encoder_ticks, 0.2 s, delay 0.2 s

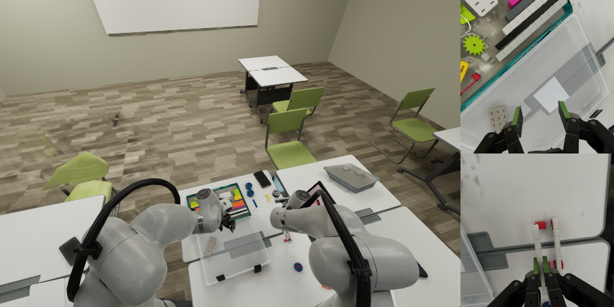R joints 30 4 -26 -151 10 153 -23, 427 -275 67, -1 5 -100, 33 -94 -5, 8. L joints -72 1 41 -148 -36 152 11, 384 43 103, -3 -29 -96, -16 -94 29, 60. Camera -55 5 1137, 70 4 -71, 7 -100 1
2389,2090,1753,333,2164,3793,1789,8,1224,2061,2519,363,1642,3777,2173,60

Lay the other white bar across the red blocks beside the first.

2395,2093,1745,326,2105,3810,1830,0,1234,2023,2525,275,1873,3833,2015,59
